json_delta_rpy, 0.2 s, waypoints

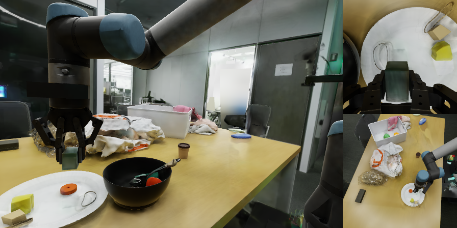R 497 337 117, 0 0 -100, 54 84 0, 28. Camera 103 481 271, 62 -77 -13, -77 -63 7

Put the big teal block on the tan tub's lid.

{"arm": {"position": {"x": -0.3, "y": 0.2, "z": -4.2}, "grip": 0.00}}
